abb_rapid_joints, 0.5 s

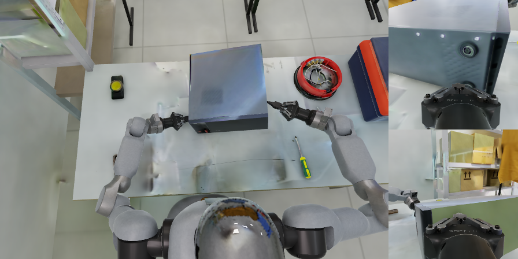R joints -56 26 5 79 59 13 -60, 502 -279 225, 48 87 -12, 88 -48 0, 0. L joints 51 -61 -8 -69 -13 -1 60, 523 53 34, 28 -89 -37, -95 -30 0, 0. Camera 65 59 1228, 31 -1 -95, -5 -100 -1
T_ROB_R: MoveAbsJ [-55.5,26.2,4.5,79.1,59.0,13.3,-59.8], vmax, fine, tool0;
T_ROB_R: g_MoveTo 0.0;
T_ROB_L: MoveAbsJ [51.0,-61.1,-8.1,-68.8,-13.3,-1.3,60.2], vmax, fine, tool0;
T_ROB_L: g_MoveTo 0.0;

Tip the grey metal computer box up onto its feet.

T_ROB_R: MoveAbsJ [-54.8,26.1,4.7,84.5,59.2,11.1,-58.3], vmax, fine, tool0;
T_ROB_L: MoveAbsJ [51.1,-61.7,-7.8,-69.4,-13.7,-1.6,60.7], vmax, fine, tool0;
